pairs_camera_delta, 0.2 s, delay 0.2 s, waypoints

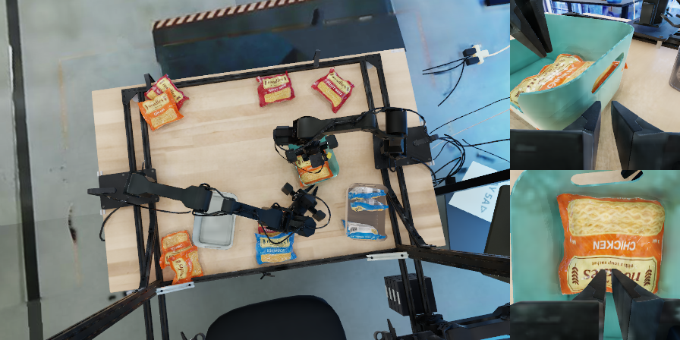R 205 -45 1401, 20 39 90, -94 33 7, 3. L 212 64 1412, 60 -66 45, 76 64 -6, 9. Camera 1448, 0 -15 -99

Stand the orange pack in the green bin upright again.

R: position x=-6 y=-15 z=+5 rotation rx=-2.4 ry=+0.8 rz=+0.0 grip=-1 | L: position x=+0 y=+0 z=+0 rotation rx=+0.2 ry=+0.0 rz=-0.2 grip=+1
